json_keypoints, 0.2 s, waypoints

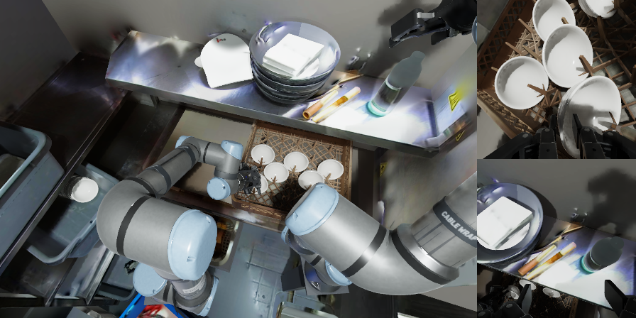R 373 -356 746, 51 -1 -86, 2 -100 3, 88. L 389 -46 109, 51 -43 -74, -86 -18 -48, 24. Camera -86 38 1063, 51 -3 -86, -5 -100 0
{"right": {"points": [310.9, -354.4, 848.5, 371.5, -302.0, 744.2, 373.6, -409.5, 746.9]}, "left": {"points": [327.6, 5.5, 198.1, 370.1, -50.3, 98.3, 407.4, -42.5, 119.3]}}

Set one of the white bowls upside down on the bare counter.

{"left": {"points": [332.2, 1.4, 192.4, 384.7, -52.3, 98.3, 402.0, -48.7, 108.0]}}
